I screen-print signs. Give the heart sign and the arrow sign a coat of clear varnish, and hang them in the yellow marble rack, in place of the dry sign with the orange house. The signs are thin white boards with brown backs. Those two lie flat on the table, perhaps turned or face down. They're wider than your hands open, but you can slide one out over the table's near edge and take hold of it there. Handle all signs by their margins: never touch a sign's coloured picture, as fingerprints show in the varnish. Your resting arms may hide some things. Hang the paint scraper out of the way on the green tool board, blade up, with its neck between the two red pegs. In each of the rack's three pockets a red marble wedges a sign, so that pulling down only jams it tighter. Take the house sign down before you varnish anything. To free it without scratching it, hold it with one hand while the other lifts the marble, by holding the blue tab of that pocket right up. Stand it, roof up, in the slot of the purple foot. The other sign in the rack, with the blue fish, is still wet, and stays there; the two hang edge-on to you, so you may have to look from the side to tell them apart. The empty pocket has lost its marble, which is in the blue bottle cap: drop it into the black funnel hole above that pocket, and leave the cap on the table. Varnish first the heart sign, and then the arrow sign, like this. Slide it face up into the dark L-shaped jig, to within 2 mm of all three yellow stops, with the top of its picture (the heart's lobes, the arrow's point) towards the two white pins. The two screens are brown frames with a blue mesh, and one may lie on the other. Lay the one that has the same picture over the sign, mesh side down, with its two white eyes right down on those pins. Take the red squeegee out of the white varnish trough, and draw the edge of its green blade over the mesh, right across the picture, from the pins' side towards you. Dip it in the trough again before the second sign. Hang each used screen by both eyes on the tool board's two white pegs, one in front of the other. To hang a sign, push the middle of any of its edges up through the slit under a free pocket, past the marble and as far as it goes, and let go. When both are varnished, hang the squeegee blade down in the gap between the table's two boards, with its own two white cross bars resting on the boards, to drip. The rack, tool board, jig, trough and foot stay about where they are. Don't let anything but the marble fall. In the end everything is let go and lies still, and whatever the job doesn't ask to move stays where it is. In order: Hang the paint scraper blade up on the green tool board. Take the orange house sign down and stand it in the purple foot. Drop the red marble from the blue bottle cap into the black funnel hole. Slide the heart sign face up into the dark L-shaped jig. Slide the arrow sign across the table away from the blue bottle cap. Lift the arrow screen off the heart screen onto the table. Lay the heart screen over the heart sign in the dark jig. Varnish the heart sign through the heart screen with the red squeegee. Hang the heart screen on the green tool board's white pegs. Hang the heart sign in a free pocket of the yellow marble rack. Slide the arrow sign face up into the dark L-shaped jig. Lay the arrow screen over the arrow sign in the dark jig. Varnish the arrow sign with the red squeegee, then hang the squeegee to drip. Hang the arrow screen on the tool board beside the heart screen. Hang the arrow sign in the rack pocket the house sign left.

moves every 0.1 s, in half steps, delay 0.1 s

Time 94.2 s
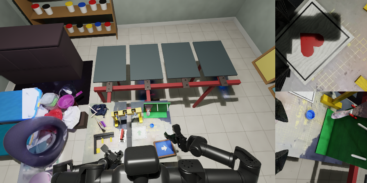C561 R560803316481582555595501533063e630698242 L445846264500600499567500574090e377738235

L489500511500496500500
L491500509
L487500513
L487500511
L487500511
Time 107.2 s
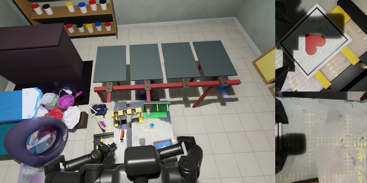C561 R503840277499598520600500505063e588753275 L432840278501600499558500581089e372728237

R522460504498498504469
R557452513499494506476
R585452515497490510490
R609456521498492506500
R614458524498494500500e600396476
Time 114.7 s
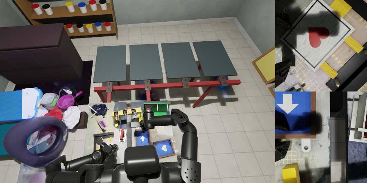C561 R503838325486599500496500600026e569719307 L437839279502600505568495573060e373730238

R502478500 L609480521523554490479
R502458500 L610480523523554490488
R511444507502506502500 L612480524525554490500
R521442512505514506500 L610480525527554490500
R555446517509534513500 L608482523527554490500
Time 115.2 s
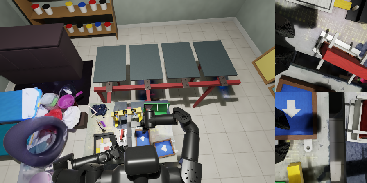C561 R505830325485599500499500600031e574715306 L465833285516596523593477530032e379739242

R581452519513550517500 L610484525529554488500
R603456519512560519500 L610486525529554488500
R603456515510564521500 L608486523529554490500
R605456517512564521500 L608486525531552493500
R607456517512562519500e612496385 L608488523531552495500
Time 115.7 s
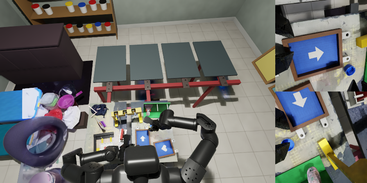C561 R524818330474594521545492589031e603713291 L493829291539586533591468475032e387747251

R609456511512564519500 L611490521529554494500e554518573
R607458513512564521500 L610490523529554494500e559510581
R604462507510560519500 L608492525528556498500
R602464509511556515500 L608492523528556500500
R576474504507542513500 L610490525528556500500
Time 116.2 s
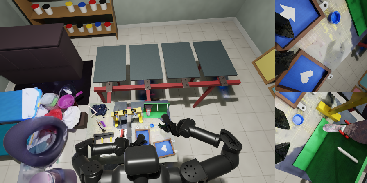C561 R548807335476585547585496552031e623709265 L521827295559576529565477428032e402751268

R556482501505530508500 L609490521528556502500
R534488501504518504500 L601490519528552504500
R522494496500512502500 L595492518526548504500
R512498497500506502500 L567508514518534504500
R506500499 L541522512510520503500
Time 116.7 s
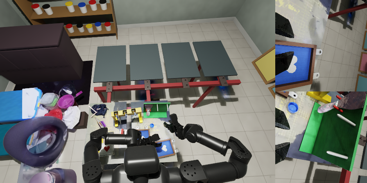C561 R558803336481582554594500533031e628705255 L546825298568571516526497403032e422749285

L516528503504508502500
L508520503
L502510500
L502504496
L502500496
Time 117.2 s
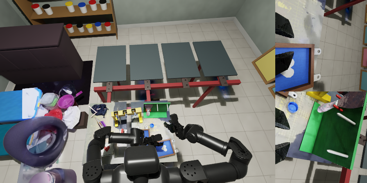C561 R559803336481582554594500533031e628705254 L550829300568572514520500402032e428748287

L502500496
L502502496
L502502496
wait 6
L502514500
L504528502
L502536500
L502534500
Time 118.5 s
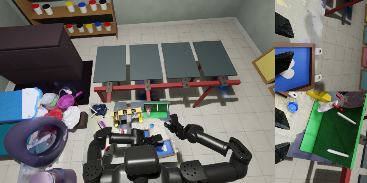C561 R559803336481582554594500533031e628705254 L551833300569571514520500402032e429750286

L502524498
L502516498
L502508500
hold
hold
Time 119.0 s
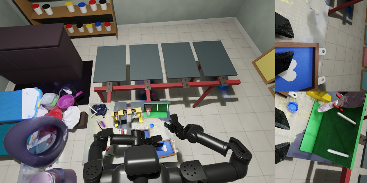C561 R559803336481582554594500533031e628705254 L551837299568572514520500402032e431751285

hold
hold
L500498500500500502474
L500498500500500502474
L502498502500500500481
L502496504500500500495
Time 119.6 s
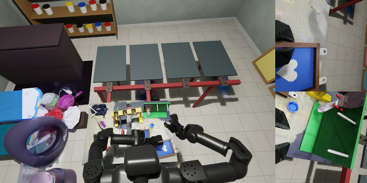C561 R559803336481582554594500533031e628705254 L551838299568572514520500402012e431751285

L502496504502500500495
L502496504502500500495
L500496502
hold
L498476502
L496454504500498498490
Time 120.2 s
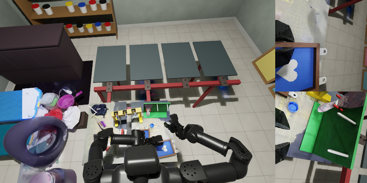C561 R559803336481582554594500533031e628705254 L551837299568572514520500402012e430751285

L479436508503488488490
L461434507504478482490
L426442496502468476490
L409438488501460468490
L387458484498462472490
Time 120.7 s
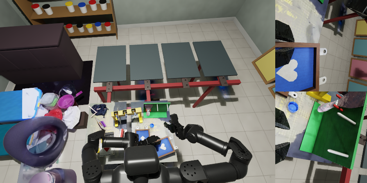C561 R559803336481582554594500533031e628705254 L541822300574561529537499407012e414750279

L385470478496468476490
L383482480494474481490
L381492482493476485490
L381494486495476492490
L381498482493474493490
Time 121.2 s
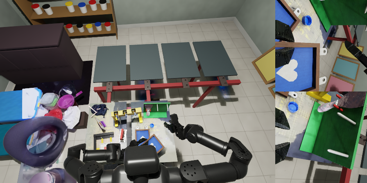C561 R559803336481582554594500533031e628705254 L512815298574548548559488420012e388744257

L381494484493472493490
L379496484490470497490
L381492486490468499490
L383488486490466497490
L381488484488464499490
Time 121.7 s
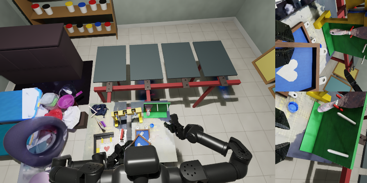C561 R559803336481582554594500533031e628705254 L479812295559549564579480442012e374729241

L381490484488464501490
L383490484488462501490
L383492482486462503490
L383496480486462505490
L381498482488462505490
